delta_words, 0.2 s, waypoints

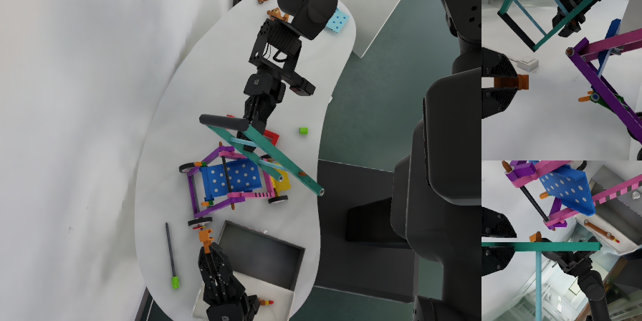R 14 656 191, -32 21 -92, 55 -75 -36, 12. L -66 701 -23, -31 -18 93, -90 38 -23, 14. Camera 963, 0 97 24, 100 0 0

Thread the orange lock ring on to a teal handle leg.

R right 0 close 12 L right 16 up 7 away 8 tipaway 2 cw 3 tipleft 9 close 14
